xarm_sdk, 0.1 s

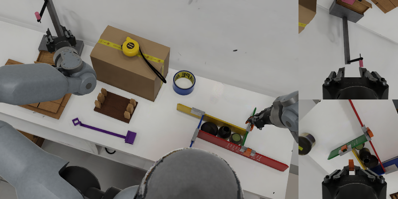R 504 -145 150, 24 30 -92, -83 56 -3, 14. L 515 571 324, 67 65 -36, -67 74 7, 39. Camera -80 18 1300, 42 15 -90, 34 -94 0
right.set_servo_cartesian([504.4, -145.5, 150.3, -177.9, 22.5, -123.3])
right.set_gripper_position(119)
left.set_servo_cartesian([515.5, 570.7, 324.3, 169.4, 68.5, -147.4])
left.set_gripper_position(329)

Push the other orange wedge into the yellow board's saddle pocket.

right.set_servo_cartesian([508.8, -154.3, 150.5, -176.4, 22.4, -119.8])
right.set_gripper_position(0)
left.set_servo_cartesian([518.7, 595.0, 322.2, 172.9, 70.0, -142.3])
left.set_gripper_position(332)
